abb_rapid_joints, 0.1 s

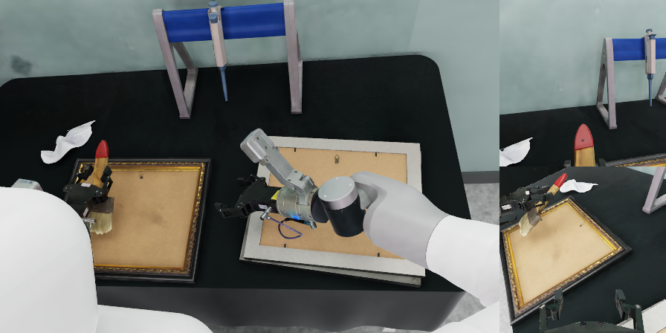R joints 58 56 -95 -102 70 3 13, 396 -30 103, 31 83 -47, 86 -45 -23, 68. L joints 6 61 44 -108 -45 -24 36, 434 266 115, 98 -11 -16, -11 -99 0, 36. Camera 11 -208 875, 50 17 -85, 9 -99 -14
T_ROB_R: MoveAbsJ [58.1,55.6,-95.2,-101.7,69.6,3.4,12.7], vmax, fine, tool0;
T_ROB_R: g_MoveTo 68.3;
T_ROB_L: MoveAbsJ [5.8,61.3,44.1,-108.1,-44.6,-23.6,35.6], vmax, fine, tool0;
T_ROB_L: g_MoveTo 36.1;

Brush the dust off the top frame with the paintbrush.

T_ROB_R: g_MoveTo 68.9;
T_ROB_L: MoveAbsJ [10.2,64.2,44.7,-110.0,-43.2,-26.9,37.6], vmax, fine, tool0;
T_ROB_L: g_MoveTo 0.0;
